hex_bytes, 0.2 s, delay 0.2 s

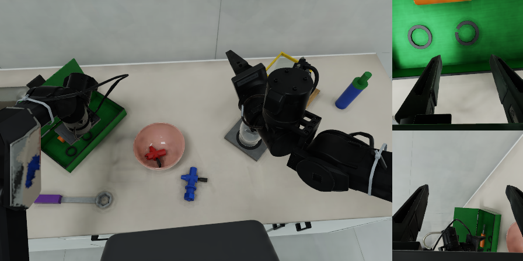R 80 388 338, -28 25 93, 37 92 -14, 76. L -329 653 343, -27 94 22, 62 0 78, 51. Camera 722, 0 88 47, 100 0 0

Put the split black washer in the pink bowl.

8008008008008008004527F97FC8027FB800808882
